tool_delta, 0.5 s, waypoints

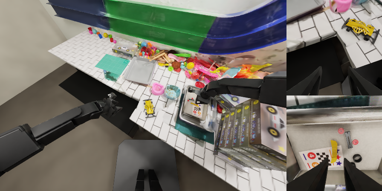R 390 591 291, 0 100 1, 47 -1 88, 28. L -160 534 233, 55 70 45, 65 -1 -76, 47. Base. Camera 645, 0 87 50, 100 0 0

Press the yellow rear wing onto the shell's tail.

R501499529500499500501 L500500500500500500501 B500500500
